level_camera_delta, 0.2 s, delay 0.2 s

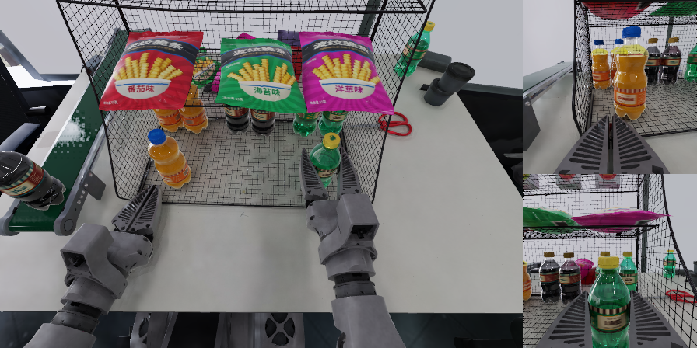R 129 403 298, -3 7 100, 100 0 3, 68. L -236 476 251, 13 24 96, 99 0 -14, 5. Camera 494, 0 85 53, 100 0 0

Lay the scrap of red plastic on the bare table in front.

R471481487500493500490 L502476478499506500495
